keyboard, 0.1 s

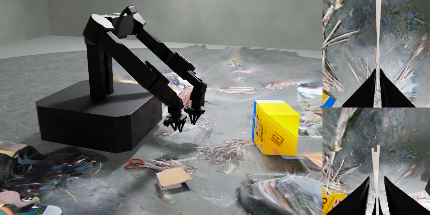R 95 774 1754, 11 99 12, -77 0 64, 34. L 192 782 1871, -14 98 -16, -77 -1 63, 9. Camera 893, 0 34 94, 100 0 0

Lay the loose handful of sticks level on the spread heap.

R> a2 r7 s3 L> x9
